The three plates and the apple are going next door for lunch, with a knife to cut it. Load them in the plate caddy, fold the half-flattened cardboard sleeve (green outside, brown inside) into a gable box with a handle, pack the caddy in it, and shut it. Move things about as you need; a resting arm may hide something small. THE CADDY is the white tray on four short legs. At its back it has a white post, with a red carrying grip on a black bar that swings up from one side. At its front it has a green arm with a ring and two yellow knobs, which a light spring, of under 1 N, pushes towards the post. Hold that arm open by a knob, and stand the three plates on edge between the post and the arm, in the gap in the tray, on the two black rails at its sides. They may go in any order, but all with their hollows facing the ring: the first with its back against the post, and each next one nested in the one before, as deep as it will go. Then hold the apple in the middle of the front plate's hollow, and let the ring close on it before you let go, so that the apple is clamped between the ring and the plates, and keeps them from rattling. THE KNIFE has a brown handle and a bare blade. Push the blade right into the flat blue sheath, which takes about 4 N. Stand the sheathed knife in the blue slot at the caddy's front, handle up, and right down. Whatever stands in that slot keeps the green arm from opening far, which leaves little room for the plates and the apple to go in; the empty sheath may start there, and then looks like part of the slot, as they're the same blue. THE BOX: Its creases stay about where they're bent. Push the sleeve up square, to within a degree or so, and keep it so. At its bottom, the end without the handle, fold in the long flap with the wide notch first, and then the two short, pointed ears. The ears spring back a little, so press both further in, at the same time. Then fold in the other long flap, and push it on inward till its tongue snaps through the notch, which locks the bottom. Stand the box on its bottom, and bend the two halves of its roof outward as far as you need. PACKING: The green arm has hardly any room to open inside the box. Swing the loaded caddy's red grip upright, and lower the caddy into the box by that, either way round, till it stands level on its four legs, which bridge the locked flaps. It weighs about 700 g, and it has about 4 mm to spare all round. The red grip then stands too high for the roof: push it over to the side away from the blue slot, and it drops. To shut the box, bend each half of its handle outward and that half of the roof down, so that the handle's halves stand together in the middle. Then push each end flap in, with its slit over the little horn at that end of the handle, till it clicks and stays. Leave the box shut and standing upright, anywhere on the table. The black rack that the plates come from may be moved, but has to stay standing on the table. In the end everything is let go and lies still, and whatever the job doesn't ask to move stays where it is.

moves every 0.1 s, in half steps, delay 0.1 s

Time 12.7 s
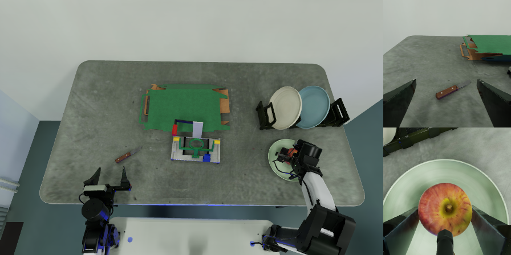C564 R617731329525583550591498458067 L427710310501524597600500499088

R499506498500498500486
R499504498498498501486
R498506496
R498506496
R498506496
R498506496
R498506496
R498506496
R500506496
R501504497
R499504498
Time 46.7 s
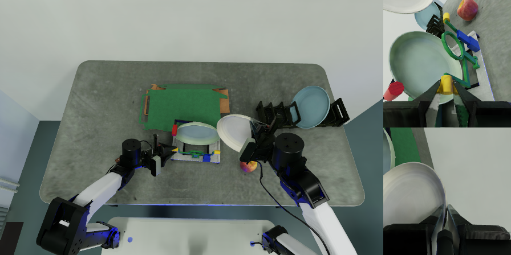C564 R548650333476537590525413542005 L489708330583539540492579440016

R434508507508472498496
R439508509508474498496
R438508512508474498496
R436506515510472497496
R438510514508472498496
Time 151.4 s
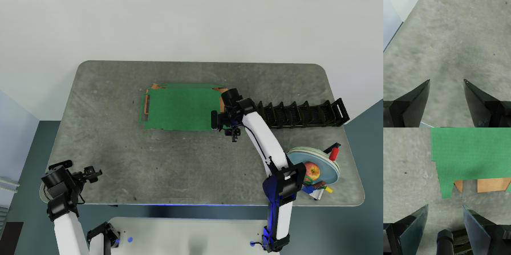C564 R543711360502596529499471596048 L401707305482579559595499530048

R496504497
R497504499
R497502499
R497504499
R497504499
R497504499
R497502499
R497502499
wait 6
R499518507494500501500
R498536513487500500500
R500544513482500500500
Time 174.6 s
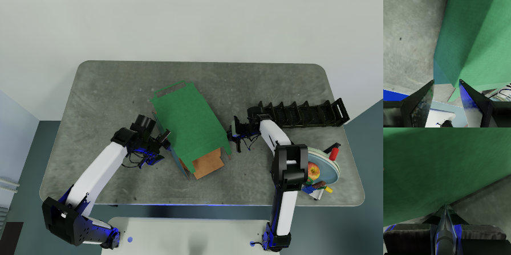C564 R537736355426567504502497600000 L479706322550586512562455564035

R509504504502502495500 L482490548520490460500
R509504504502502495500 L481490550523490458500
R507506505502502495500 L480488553526492459500
R507504505502502495500 L478486554527494461500
R509504504503502494500 L478484554528496463500
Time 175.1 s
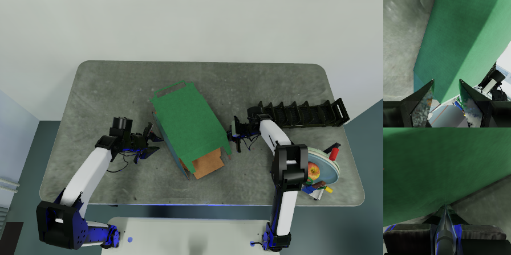C564 R537736355426567504502497600000 L473707333571565528538431562035

R509506504503502494500 L475486556531498464500
R509504504502502495500 L473490557533498463500
R509504504 L473488557534500466500
R509504504502502495500 L471484558538502469500
R507504505502502495500 L470484559540504473500
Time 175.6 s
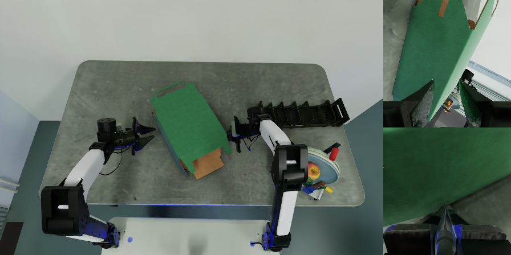C564 R537737355426567504502497600000 L466709346583536542514413547035

R507504505502502495500 L467484558542504476500
R509504504502502495500 L467484558544506481500
R509504504503502494500 L464484557546508485500
R507504505503502494500 L467486558546510489500
R509504504502502495500 L470488551541510492500
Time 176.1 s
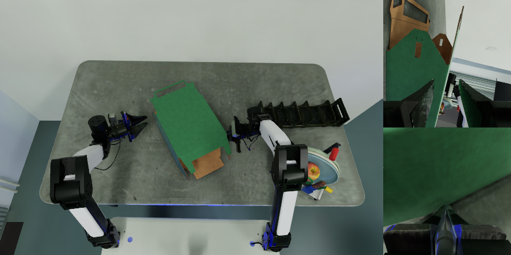C564 R537737355426567504502497600000 L457710362588509547500402518035

R509502504 L483488532529508496500
R510502506502502495500 L496492527517506498500
R509502504502502495500 L505496527509506500500
R510504506503502494500 L507504526504504500500
R510504506504502495500 L508504520
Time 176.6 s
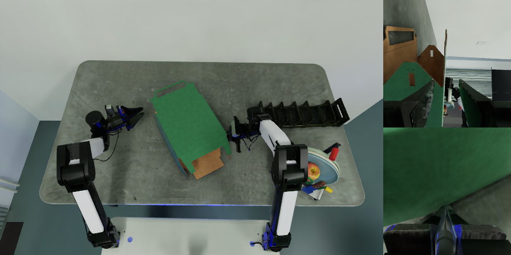C564 R537736355426567503502497600000 L453710372589499545498400502035

R510504506504502495500 L508504516504504498500
R509504504 L506502512
R509502504 L506502511
R509502504 L506500511
R509502504 L506500512503502501500
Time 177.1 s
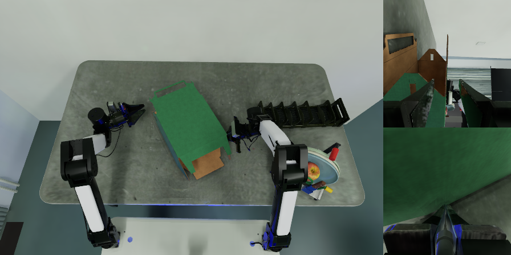C564 R537737355426567504502497600000 L454711377590498544497400500035

R509502504 L506502511
R509502504 L505502504
R509500504 L504502498
R510502506 L504500498
R507502505 L504500498
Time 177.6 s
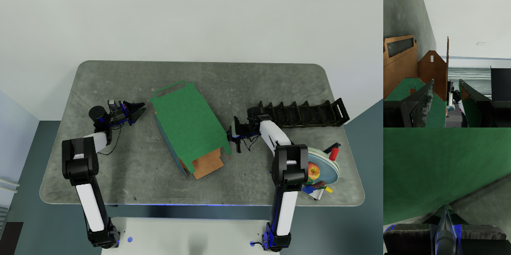C564 R538737355426568504503496600000 L454711379590498544497400501035

R506502503 L504500498
R505502504 L503500496
R505502504 L503500496
R506502503 L503500496
R505502504 L504500498
R506502503 L504500498
R506502503 L504500498
R505502504 L504500498
R505502504 L504500498
R506502503
R505502504
R505502504
R506502503 L516500505
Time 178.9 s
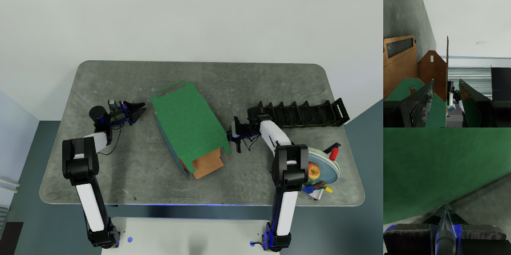C564 R538737355426568504503496600000 L454711379590498544498400500035

R505502504 L533500512
R505502504 L543500518
R506502503 L541500522502500499500
R519476501 L533502519
R534450500 L527500517
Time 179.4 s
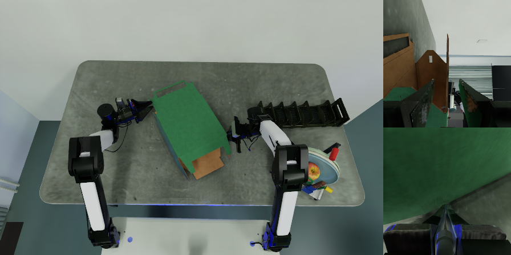C564 R538736355426568504503497600000 L463712381591497542498400499035

R542432498 L526498516
R540432481 L514498511
R530438462 L505502504
R521444458
R517450451 L497500504498498501465
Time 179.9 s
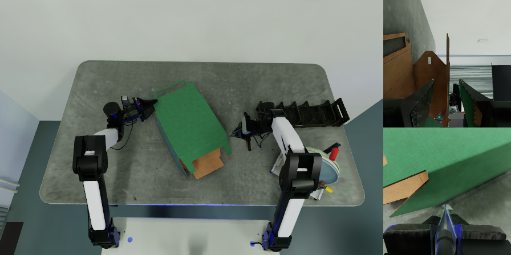C564 R545721352427568506504495600000 L467712383591497542498400498035

R516452444 L497500504498498501465
R514450441 L497500504498500501479
R510470463 L496496502
R500472462498508501500 L498502501
R490466451498520501500 L498504501
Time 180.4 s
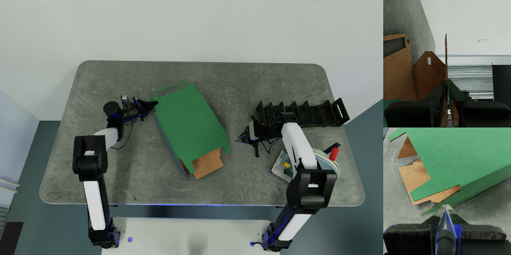C564 R548711340427568506504496600000 L467711384591497542498400498003

R489462461501520502500 L498504501
R485476481503520501500 L498502501
R485492488501522502500 L496502502
R479492490501528502500 L496504502
R477492494503532501500 L498504501
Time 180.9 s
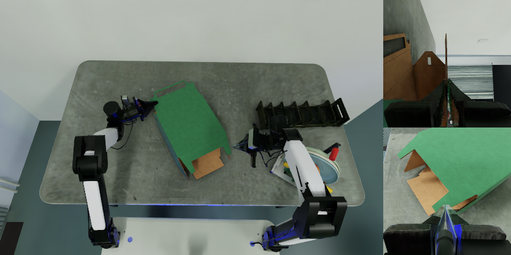C564 R544705332427567517519496598000 L467711384591497542498400498003

R470494500503538501500
R469494505504542503500 L498502501
R468494508505544504500 L496502502
R466494509505546504500 L496504502
R464494510505548504500 L498504501
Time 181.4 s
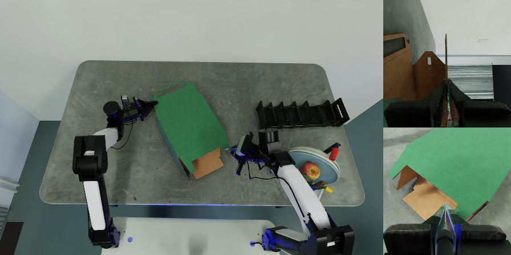C564 R535705328434565538547496588000 L467711384591497542498400498003

R467492510505550506500
R468492512505550506500 L498502501
R468490512507550505500 L497502499
R472488512507548505500 L496504500
R480486513508544507500 L496504502
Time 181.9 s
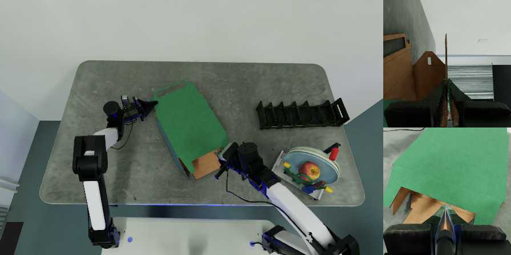C564 R526706326449564558573497569000 L467711384591497542498400498003

R486486512508536507500 L498502501
R496488513507524505500
R496488513506520503500 L498504501
R494490510505520502500 L496504502
R489488510506522503500 L496502502
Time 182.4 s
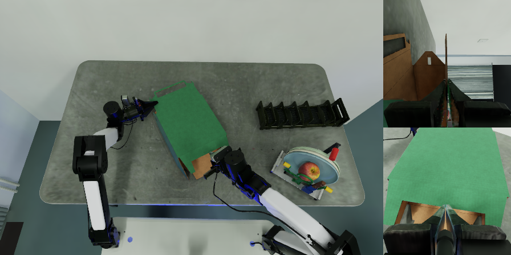C564 R523706325457562565582498557000 L467711384591497542498400498003

R490486512507522505500 L498502501
R491482514509522504500 L498504501
R493482513509520504500 L498504501
R498482514507514505500 L496504502
R503482514506510503500 L496502500
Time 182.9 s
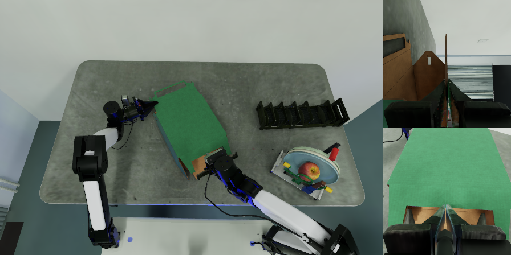C564 R520707324464562570588498547000 L467711384591497542498400498003

R503480514508506503500 L498502501
R503484514507506501500 L498504501
R502484512507506501500 L498504501
R504484512505506502500 L498502501
R504484512506506503500 L496502500
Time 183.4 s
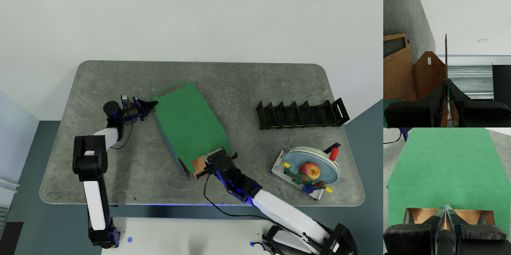C564 R520707325464562570589498546000 L467711384591497542498400498003

R504484512506504503500 L496504500
R504484512505504502500 L498504501
R503484510507504501500
R503486510507504501500 L498502501
R503484510508504503500 L498502501
R504484512508506503500 L496504502
R504484512507506501500 L496504502
R503486510505504502500 L498502501
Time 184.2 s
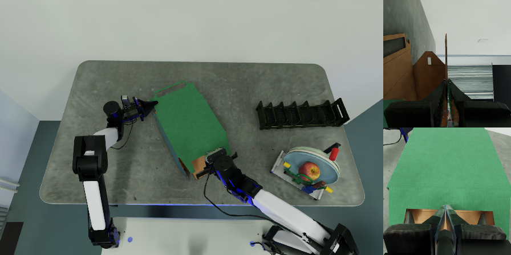C564 R520706325464561571589499546000 L467711384591497542498400498003

R503486510505504502500
R503486510505504502500 L498504501
R504486512507504501500 L496504502
R504486512507504501500 L498502501
R506512520505506502500 L498502501
R508536528505506502500 L498504501
R499538537505506502500 L496504500
R488518547508504503500 L496502502
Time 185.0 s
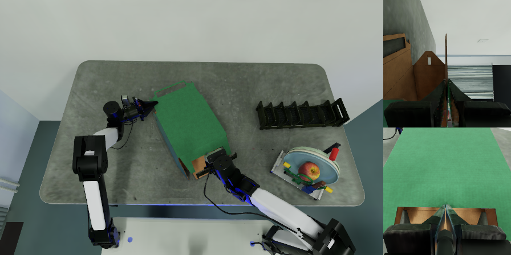C564 R520714327465562570589499545000 L467711384591497542498400498003

R482500552510504502500 L498502501
R481488555510504502500
R513482520502502499500
R544480489491502496500 L503504496
R560486473486504491500 L504504495
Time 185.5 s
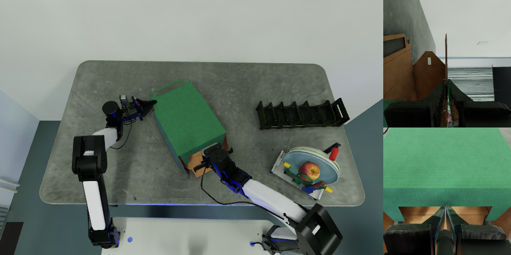C564 R520715332466564569589499545000 L466711385590497544498400497003

R569500477486502489500 L504504495
R578502489491502491500 L504504495
R568502496494502492500 L504504495
R565502511 L504504495
R567504524 L504502495
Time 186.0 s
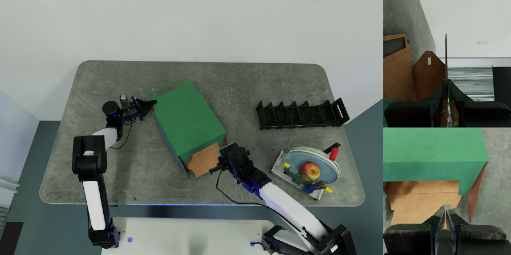C564 R535716328470573562590499544000 L466711385590497544498400498003

R570502531 L503502496
R565510534508500498500 L503502496
R559518535509498500500 L503502496
R542516528508498498500 L503502496
R522530525508498498500 L503502496
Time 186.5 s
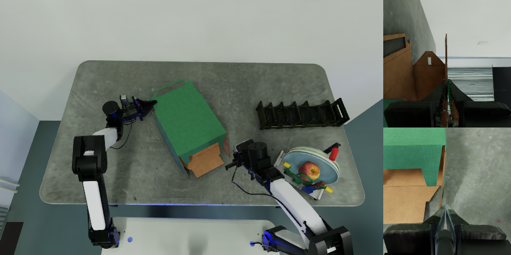C564 R551721333471574561590500543000 L466711385590498544498400498003

R509550527508498498500 L503502496
R510544524506502499500 L501502497
R478510509508502498500
R446490496509502500500
R443490489506502499500
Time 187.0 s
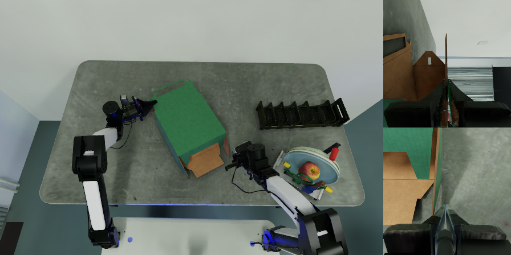C564 R547730334469574560589500546000 L466711384590498544498400498003

R449492506506506499500
R443490521506506499500
R443488543507506501500
R446484557508506503500
R469472518508506503500
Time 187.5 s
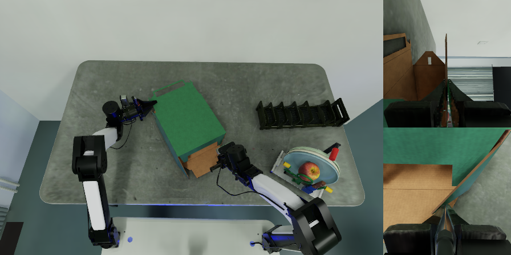C564 R535731335471575559589499546000 L466711384590498543498400498003

R485460472510504502500
R494454445508504503500
R484468447504506500500
R467476454504506498500
R462480461504506498500
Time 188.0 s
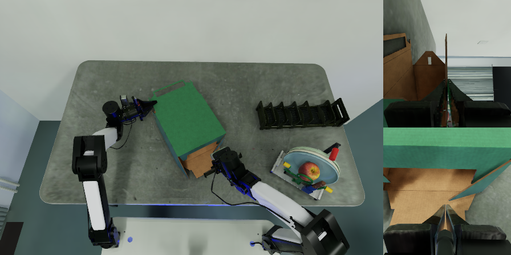C564 R526724325468573560588499547000 L466711384590498543498400498003

R457480468504508498500
R448476478506510499500
R441476477507508501500
R468482490505508502500
R466482491505508502500
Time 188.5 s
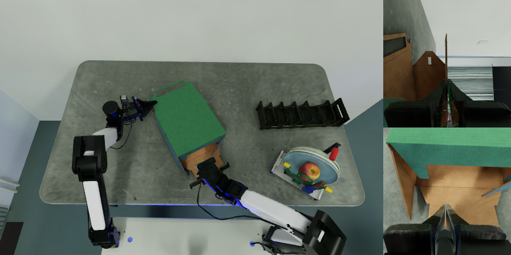C564 R514722315469574559588499548000 L466711384590498543498400498003

R454480486507508501500
R438476476507506501500
R465482489505508502500
R464492492505508502500
R452500486506508499500
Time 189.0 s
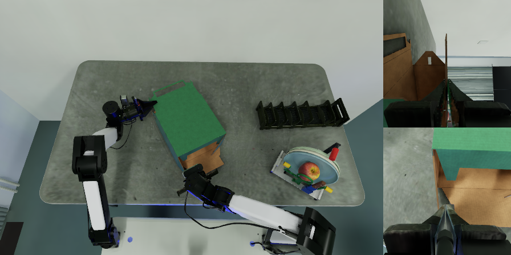C564 R504720310469574560588498547000 L466711384590498543498400498003

R453498488507506501500
R473522505506508503500
R484546517508508503500
R486546516508506503500
R517516529508506503500
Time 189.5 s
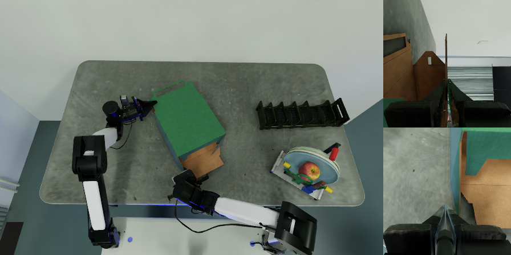C564 R496730307471575560589497546000 L466711384590498543498400498003

R546492546507506505500
R554486548506504503500
R539486558507502501500
R530488566507500501500
R514488578507502501500
